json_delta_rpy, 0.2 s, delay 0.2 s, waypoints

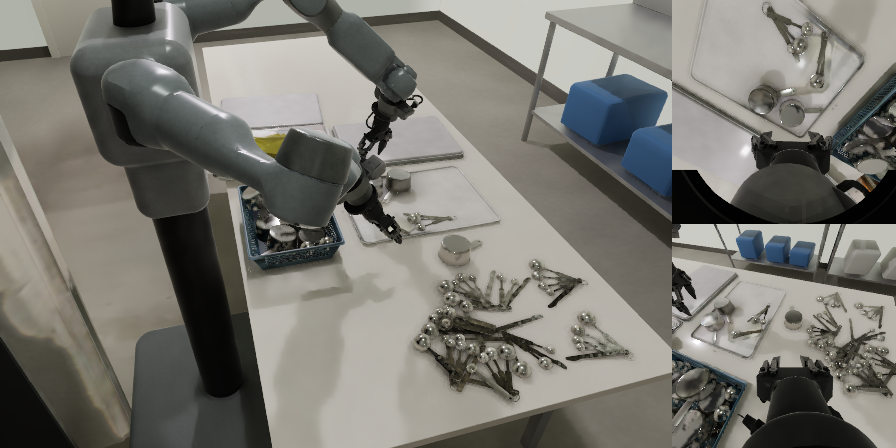R 474 -151 159, 50 18 -85, 34 -94 0, 49. L 553 265 124, -14 23 -96, -85 -52 0, 89. Camera 110 -1009 928, 20 76 -62, 97 -26 -1

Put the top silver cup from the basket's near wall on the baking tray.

{"right": {"position": {"x": 0.9, "y": -0.1, "z": 0.0}, "rotation": {"roll": 0.3, "pitch": 0.0, "yaw": -0.3}, "grip": 0.56}, "left": {"position": {"x": -9.5, "y": 27.2, "z": 56.1}, "rotation": {"roll": -0.1, "pitch": 0.1, "yaw": 0.2}, "grip": 1.00}}
